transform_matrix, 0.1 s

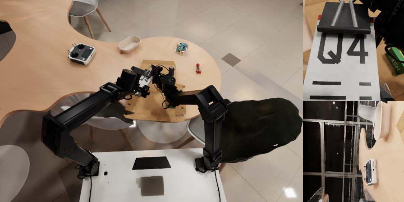R 495 -27 189, 91 41 -1, -2 1 -100, 42. L 372 46 195, 63 -38 -68, -51 -86 0, 70. Camera -145 12 875, 53 -3 -85, -5 -100 1
right matrix: 0.414 -0.017 0.910 0.495 -0.910 0.006 0.414 -0.027 -0.012 -1.000 -0.013 0.189; gripper: 0.042
left matrix: 0.581 -0.511 0.634 0.372 -0.346 -0.860 -0.375 0.046 0.737 -0.002 -0.676 0.195; gripper: 0.070

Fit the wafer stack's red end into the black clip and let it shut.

right matrix: 0.408 -0.014 0.913 0.487 -0.913 0.006 0.408 -0.023 -0.011 -1.000 -0.010 0.189; gripper: 0.032
left matrix: 0.581 -0.511 0.633 0.372 -0.347 -0.860 -0.375 0.046 0.736 -0.002 -0.677 0.195; gripper: 0.059
